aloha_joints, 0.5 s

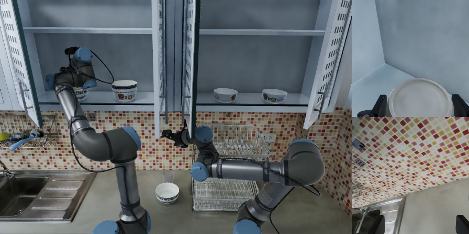R joints -22 -66 -124 -20 65 61, 409 42 452, 71 54 -45, 16 -75 -65, 87. L joints -53 -99 -49 -58 90 0, 622 602 780, 74 53 -40, 58 -81 0, 81. Camera -774 10 1057, 93 -1 -37, -1 -100 0
[-0.924, -1.722, -0.847, -1.017, 1.566, 0.003, 0.92, -0.379, -1.160, -2.159, -0.353, 1.129, 1.070, 1.00]

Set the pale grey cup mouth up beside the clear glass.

[-0.924, -1.752, -0.764, -1.071, 1.566, 0.003, 0.46, -0.379, -1.160, -2.159, -0.353, 1.129, 1.070, 1.00]
